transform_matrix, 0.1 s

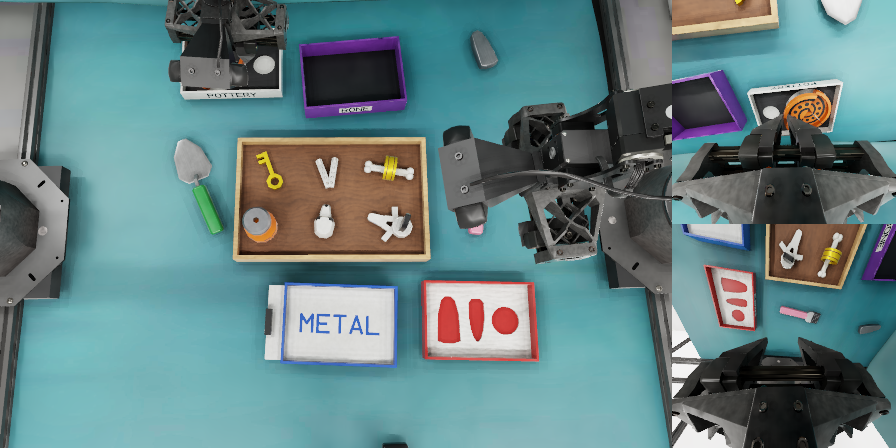R -2 -214 152, -1 1 -100, 100 8 -1, 51. L 252 130 48, 1 0 -100, 9 100 0, 4. Camera -128 -3 673, 20 0 -98, -2 -100 0
right matrix: -0.083 0.996 -0.013 -0.002 0.996 0.083 0.012 -0.214 0.013 -0.012 -1.000 0.152; gripper: 0.051
left matrix: -0.996 0.092 0.006 0.252 0.092 0.996 -0.002 0.130 -0.006 -0.002 -1.000 0.048; gripper: 0.004

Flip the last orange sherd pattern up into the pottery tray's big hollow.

right matrix: -0.083 0.996 -0.012 -0.002 0.996 0.083 0.012 -0.214 0.013 -0.011 -1.000 0.152
left matrix: -0.997 0.082 -0.001 0.251 0.082 0.997 0.003 0.130 0.001 0.003 -1.000 0.039; gripper: 0.000
